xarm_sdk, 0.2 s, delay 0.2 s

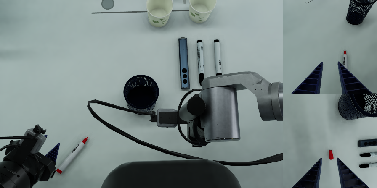R 294 -132 83, 6 13 -99, 100 -6 6, 38. L 256 227 95, 61 -38 -69, -56 -83 -4, 36. Camera 114 6 1129, 24 -1 -97, -3 -100 0
right.set_servo_cartesian([294.1, -132.1, 83.2, 176.7, -7.5, 87.1])
right.set_gripper_position(308)
left.set_servo_cartesian([256.4, 227.1, 95.5, -176.4, -45.9, -36.6])
left.set_gripper_position(300)

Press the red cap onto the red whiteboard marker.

right.set_servo_cartesian([302.3, -154.7, 68.6, 180.1, -3.6, 91.0])
right.set_gripper_position(299)
left.set_servo_cartesian([189.1, 228.3, 60.7, -179.8, -39.9, -40.5])
left.set_gripper_position(299)
